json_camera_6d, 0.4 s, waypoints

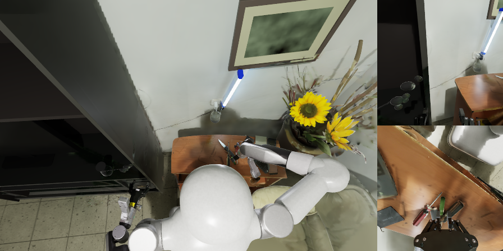R 286 210 1223, -9 39 92, -85 45 -27, 15. L -261 318 1073, 19 -72 66, 98 15 -12, 69. Camera 1234, -2 -47 -88
{"right": {"position": [0.286, 0.210, 1.223], "rotation": [0.518, 0.803, -0.294, -0.851, 0.449, -0.271], "gripper": 0.015}, "left": {"position": [-0.261, 0.318, 1.073], "rotation": [0.011, -0.676, -0.737, 0.981, 0.149, -0.122], "gripper": 0.069}}

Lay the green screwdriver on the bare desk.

{"right": {"position": [0.288, 0.213, 1.223], "rotation": [0.421, 0.841, -0.339, -0.906, 0.377, -0.190], "gripper": 0.016}, "left": {"position": [-0.261, 0.318, 1.073], "rotation": [0.011, -0.676, -0.737, 0.981, 0.149, -0.122], "gripper": 0.069}}
